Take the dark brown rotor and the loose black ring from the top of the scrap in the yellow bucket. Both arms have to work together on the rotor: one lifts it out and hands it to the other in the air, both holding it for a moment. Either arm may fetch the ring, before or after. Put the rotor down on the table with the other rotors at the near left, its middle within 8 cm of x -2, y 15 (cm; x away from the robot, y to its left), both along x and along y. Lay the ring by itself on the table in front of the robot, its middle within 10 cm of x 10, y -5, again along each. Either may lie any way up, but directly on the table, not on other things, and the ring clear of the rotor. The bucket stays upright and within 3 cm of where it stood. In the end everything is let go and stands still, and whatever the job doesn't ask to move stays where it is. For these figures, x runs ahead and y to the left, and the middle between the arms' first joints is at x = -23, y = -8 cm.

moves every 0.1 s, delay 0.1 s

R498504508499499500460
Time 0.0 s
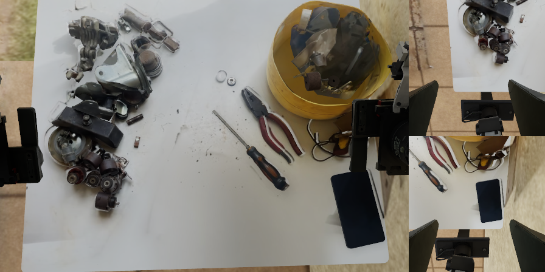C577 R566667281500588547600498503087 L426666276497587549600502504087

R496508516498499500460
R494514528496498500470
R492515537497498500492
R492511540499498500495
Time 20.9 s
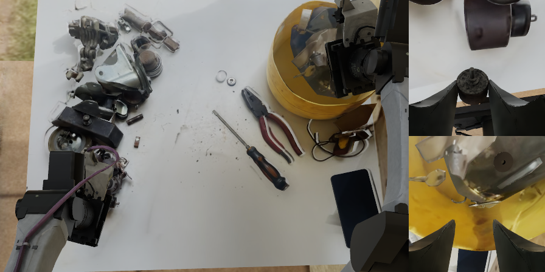C577 R566707321487591540596501529042 L439737247502600499597498476038

R505501512510507501494 L497491501500500502518
R507496513514510502500 L500480501
R507491511515511502500 L500465504
R507484509515511503500 L500455510505500498500
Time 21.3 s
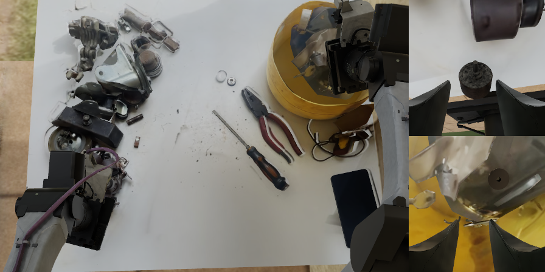C577 R566714326489586549597500523037 L437733244499600493597500476056

R508481508513511502500 L500456513507500498500
R509482508512510502500 L499459512506500498500
R510484507511510502500 L497464509505501498500
R510483506511509502500 L497467509505501498500
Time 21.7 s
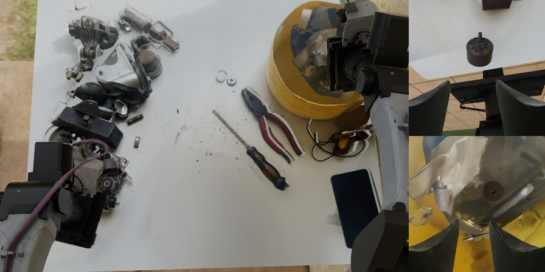C577 R566714330490580559599500516037 L435721246499600495597500477056

R510482504510509501500 L497471507505501498500
R510480503509508501500 L499475506505501498500
R510480503508507501500 L499479506505501498500
R510480504509506500500 L500481505505502498500
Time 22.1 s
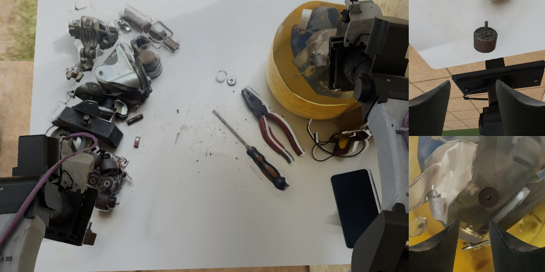C577 R567715332493577563599501511037 L433715248499600496597500477056

R510480504509506500500 L500482505504501498500
R510480503508506500500 L500483504504501498500
R510479503508506500500 L500483504504501498500
R510479503508506500500 L501484504504501498500
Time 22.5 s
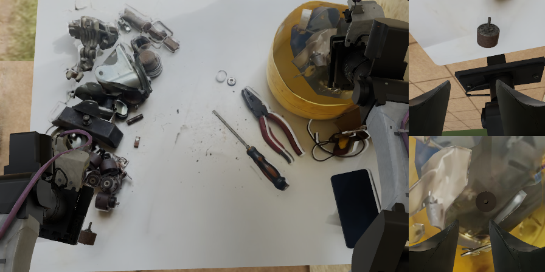C577 R567715333494575566600501508037 L432711248499600497597500477056

R510479502507505500500 L502486504504501498500
R509479501506504500500 L502489503503501498500
R509479501506504500500 L503491502503501498500
R509480501506504500500 L503492502503501498500
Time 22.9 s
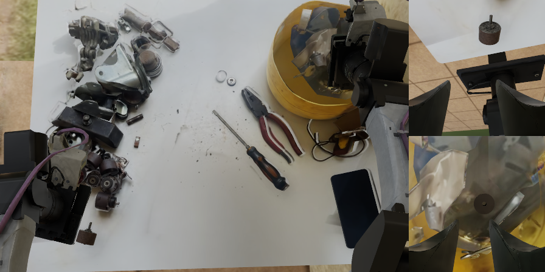C577 R568715333495574567600501507037 L432710248499600497597500477056

R509479500506503500500 L504492503503501498500
R507482500505503500500 L504492503503501498500
R503488501503501500500 L503493502503501498500
R500497501 L503496501
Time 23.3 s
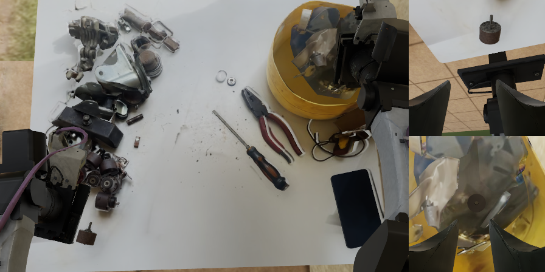C577 R570710333497570571600501504037 L432709249499600498597501476056

L503497500
L503499501
L502500500
hold
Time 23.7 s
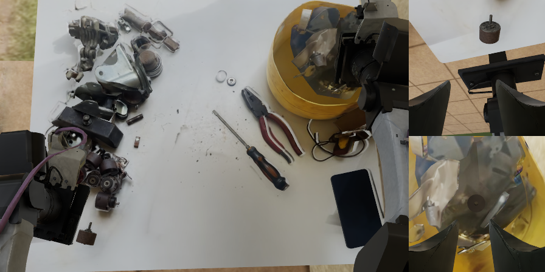C577 R570710333497570571600501504037 L432708249499600499597501476056

hold
hold
hold
hold
